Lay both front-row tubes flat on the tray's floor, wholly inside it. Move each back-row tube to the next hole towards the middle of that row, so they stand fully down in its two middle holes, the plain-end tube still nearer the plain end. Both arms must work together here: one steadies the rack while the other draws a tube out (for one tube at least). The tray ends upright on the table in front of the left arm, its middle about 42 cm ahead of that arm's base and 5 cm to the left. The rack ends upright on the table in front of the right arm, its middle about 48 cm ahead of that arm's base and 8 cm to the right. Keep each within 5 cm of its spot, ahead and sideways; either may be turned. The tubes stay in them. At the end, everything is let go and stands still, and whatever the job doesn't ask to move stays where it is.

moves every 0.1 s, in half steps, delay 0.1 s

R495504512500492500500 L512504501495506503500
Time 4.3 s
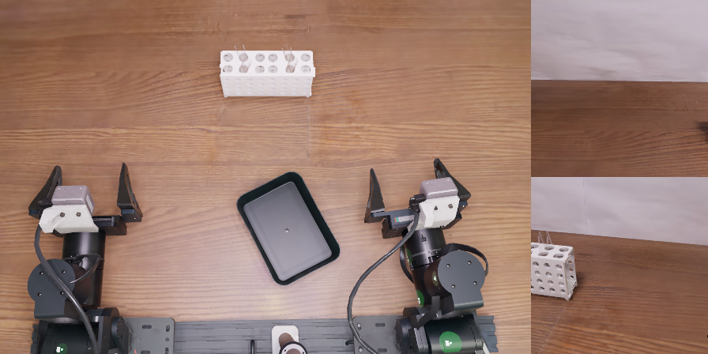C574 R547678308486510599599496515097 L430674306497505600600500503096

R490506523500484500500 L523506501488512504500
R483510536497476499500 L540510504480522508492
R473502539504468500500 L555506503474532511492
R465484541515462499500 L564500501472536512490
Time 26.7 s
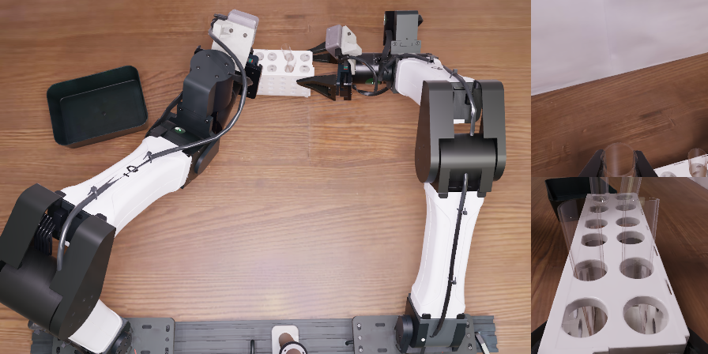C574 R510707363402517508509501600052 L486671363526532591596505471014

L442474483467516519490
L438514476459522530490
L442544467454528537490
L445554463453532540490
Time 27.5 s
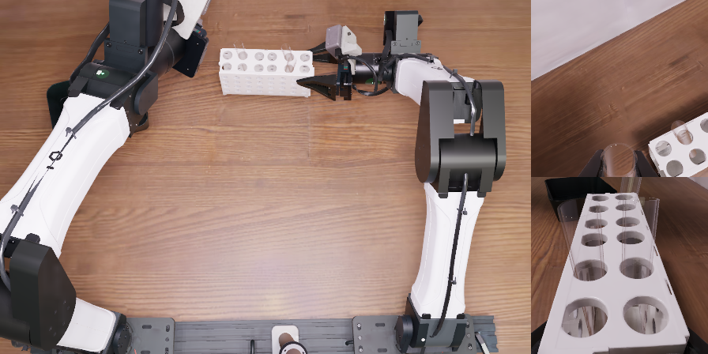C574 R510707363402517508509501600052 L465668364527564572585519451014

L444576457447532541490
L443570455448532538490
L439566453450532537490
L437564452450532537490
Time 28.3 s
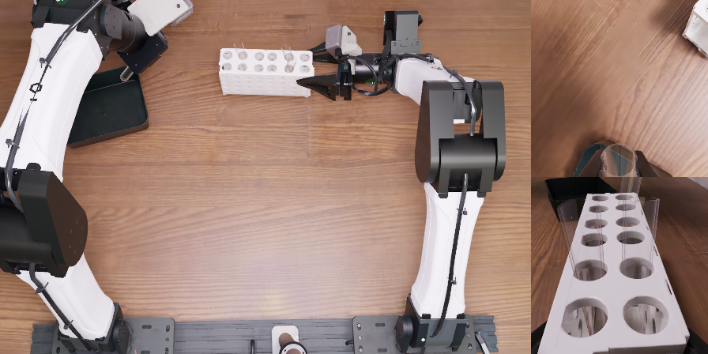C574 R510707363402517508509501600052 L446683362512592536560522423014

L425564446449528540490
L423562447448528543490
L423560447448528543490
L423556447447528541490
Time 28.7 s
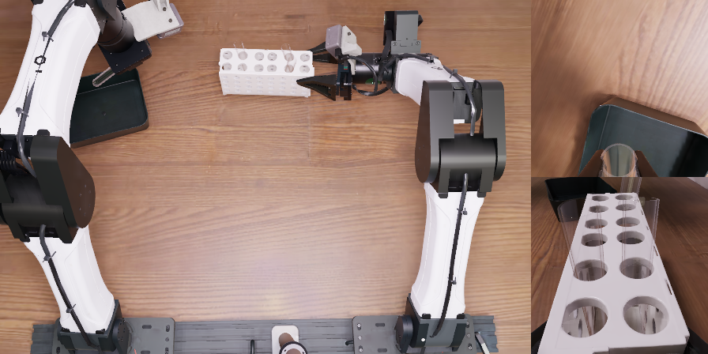C574 R510707363402517508509501600052 L436691361498598519546517413014

L422556446447528541490
L424554445449526540490
L441538447457520531490
L459538451465514523490
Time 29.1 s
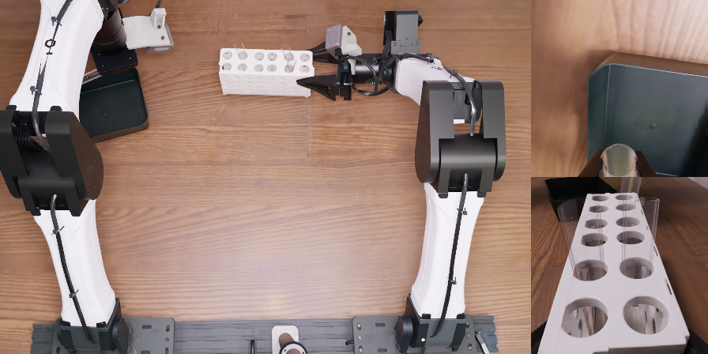C574 R510707363402517508509501600052 L426700360482598503533509406014

L471536457472510516490
L478538462477508512490
L481542463476506510490
L483544464478504509490
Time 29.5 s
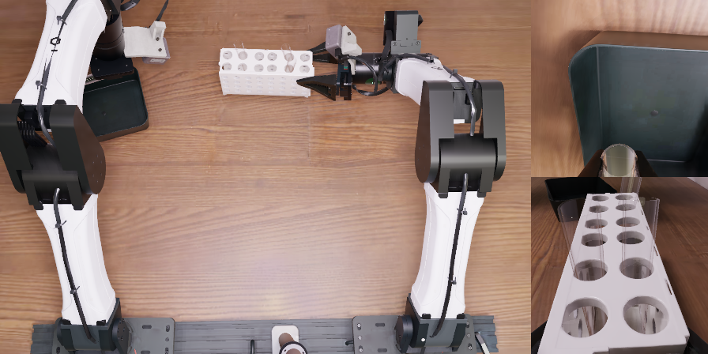C574 R510707363402517508509501600052 L424703359477597500528506404014

L486538464479502507490
L488534463480500506490
L489532465482500505490
L491534464482500505490
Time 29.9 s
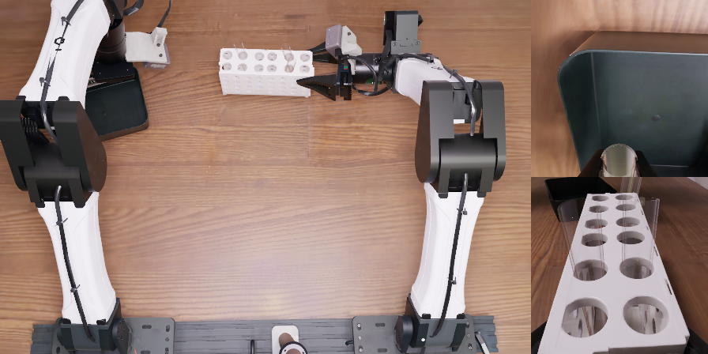C574 R510707363402517508509501600052 L423706359476597499527506404014

L491536464482500505490
L491534466484500504490
L493530465483500502490
L493524465483500502490
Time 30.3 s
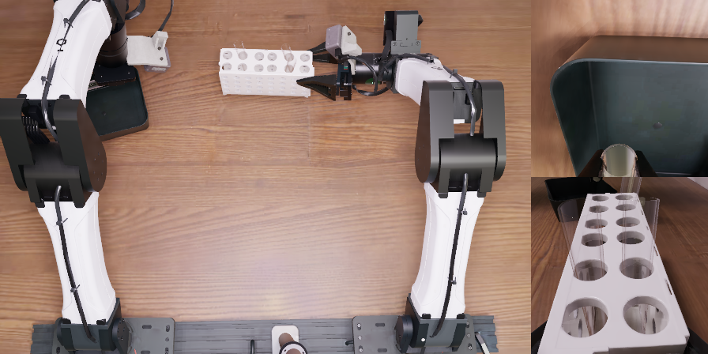C574 R510707363402517508509501600052 L423709359475597499527505404014

L493518465483500502490
L492518463481498503490
L494518463481498503490
L495516464483498502490
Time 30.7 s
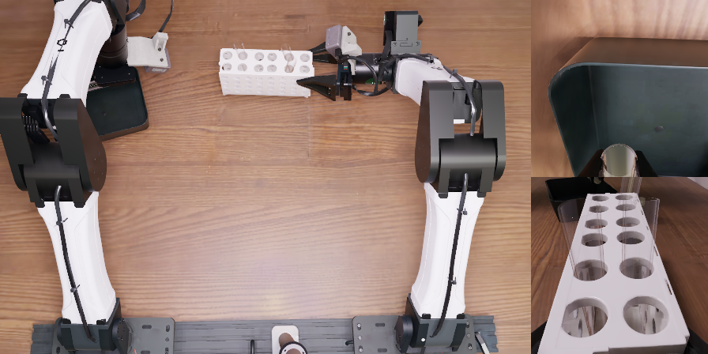C574 R510707363402516508509501600052 L422710358475597497527504404014

L496510471486500503490
L497502481492500502490
L497498490
L498498496
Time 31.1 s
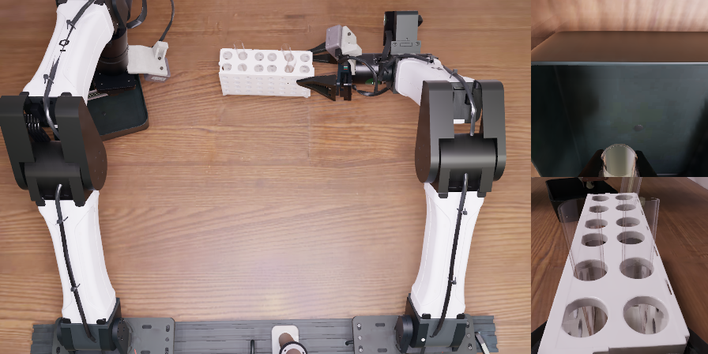C574 R510707363402516508509501600052 L422712354474596492527499404014

hold
L499496503
L502496504
L501496502
L501496502
L502496504
L500496504
L500496504
L500496504
L498504510
L497510515
L497526520
L494544523
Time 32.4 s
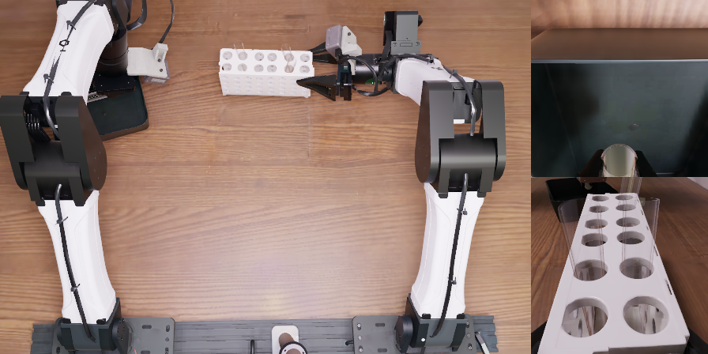C574 R510707363402516508509501600052 L422712354474596491527498404014

L497554520
L497556515
L499548512
L499544507
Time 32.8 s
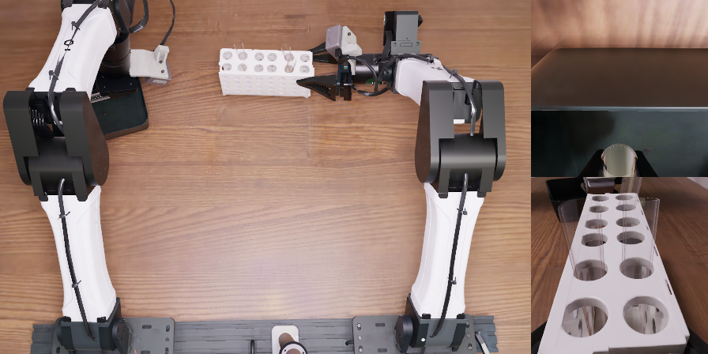C574 R510707363402516508509501600052 L421718356474596492527499404014

L498536505
L500528504
L499522503498502501518
L498520501498500501518
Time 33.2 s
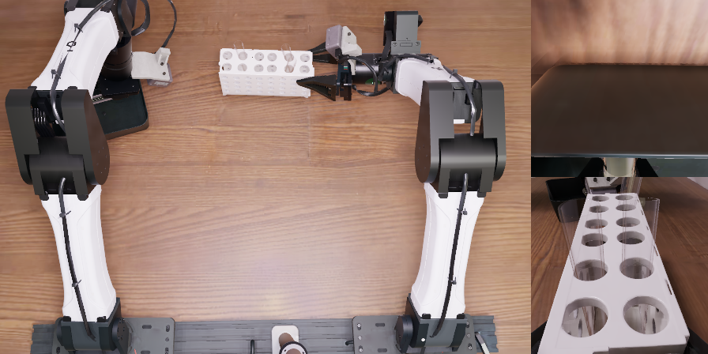C574 R510707363402516508509501600052 L421720357474596492527500404017

L500518500497500499514
L500518500
L500516500
L501510502
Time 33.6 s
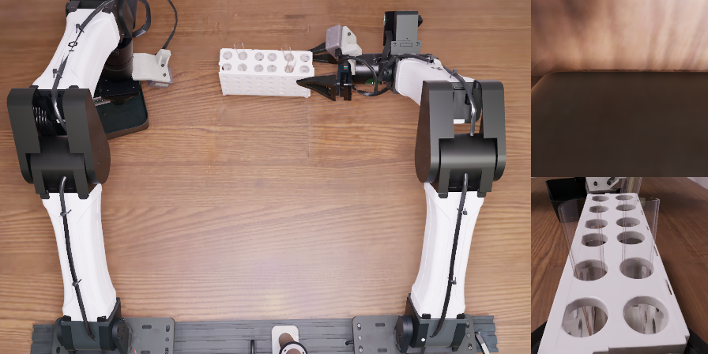C574 R510707363402516508509501600052 L421723356474596491527498404031

L500482504
L500462504
L504424503
L506392499502500499500
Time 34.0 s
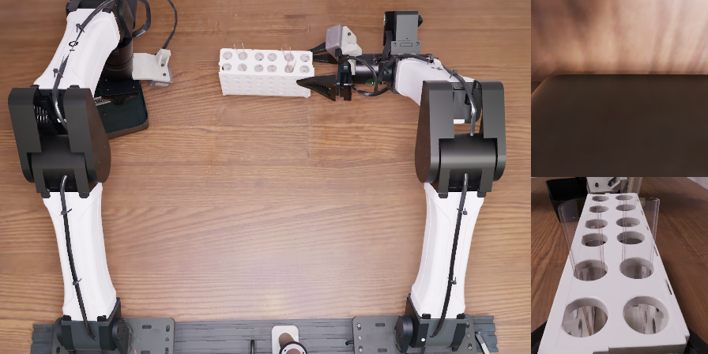C574 R510707363402516508509501600052 L421720357474596492527499404031

L532380492511492490500
L557380484520486483500
L583394477529480474500
L602408483538476469500
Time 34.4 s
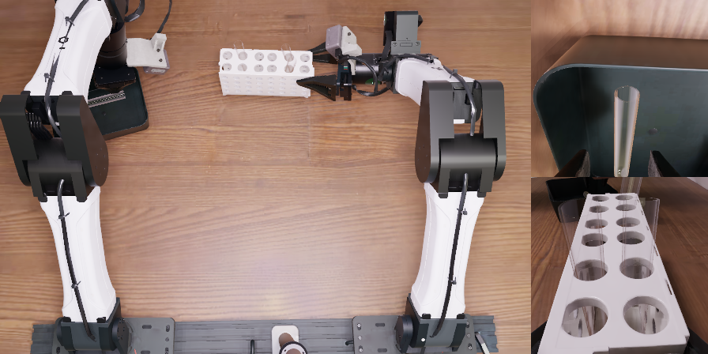C574 R510707363402516508509501600052 L424708356478597495532503405031

L584434497534480474500
L584448510537478472500
L586452514541474470500
L568456510533478476500
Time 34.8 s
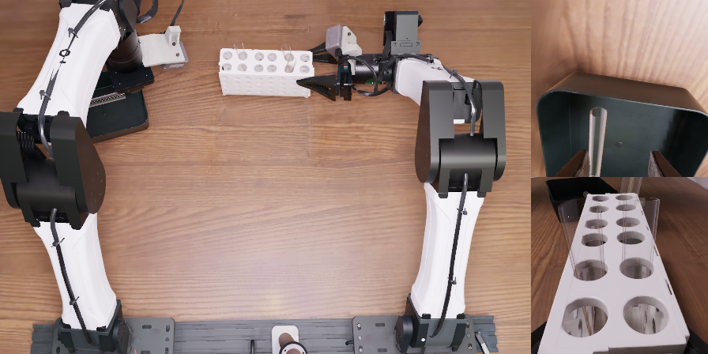C574 R510707363402516508509501600052 L436703353489599506541510409031

L580440515540478473500
L591434518547476469500
L572444512538480474500
L581438517541478470500
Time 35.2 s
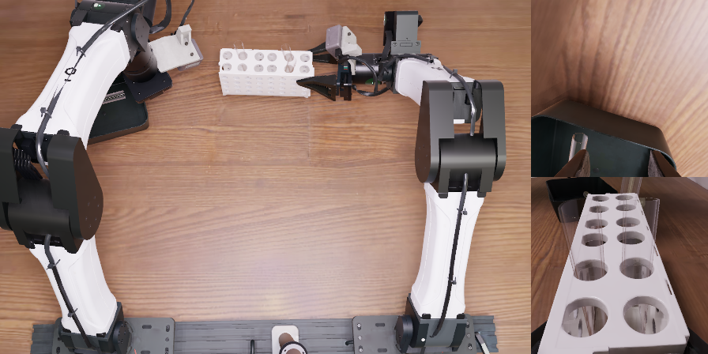C574 R510707363402516508509501600052 L446700351497598517550517415031

L587438525546474467500
L599442514549470464500
L609434515553470459500
L613430523557470457500
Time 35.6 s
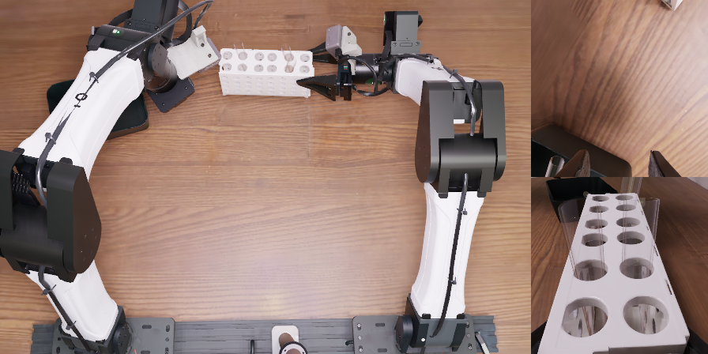C574 R510707363402516508509501600052 L457699350504595532561523424031

L609430527558468456500
L605434529558466456500
L603434530560464455500
L602432531560464455500
